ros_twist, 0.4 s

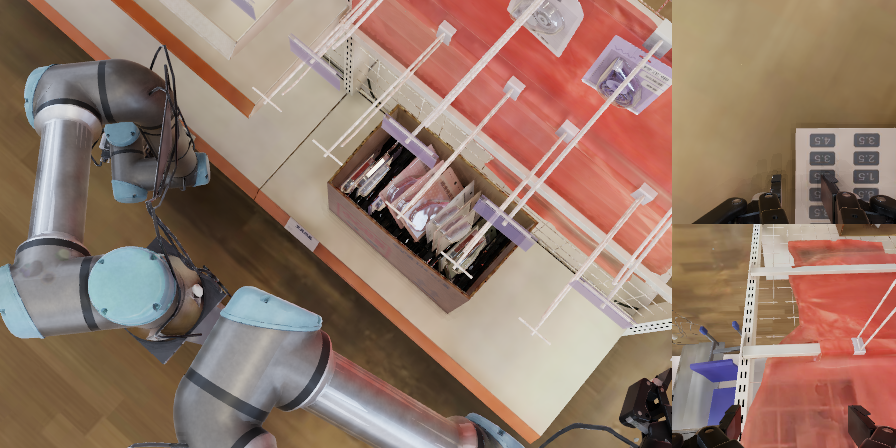R 371 -368 1088, 83 0 -55, 2 100 3, 88. L 193 705 21, 0 0 -100, 88 48 0, 36. Camera 98 -19 2134, 14 12 -98, 66 -75 0

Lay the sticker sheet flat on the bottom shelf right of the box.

right_twist: {linear: {x: 0.000, y: 0.000, z: 0.000}, angular: {x: 0.00, y: 0.00, z: 0.00}}
right_gripper: {position: 0.088}
left_twist: {linear: {x: 0.000, y: -0.002, z: -0.008}, angular: {x: 0.00, y: 0.00, z: 0.00}}
left_gripper: {position: 0.036}
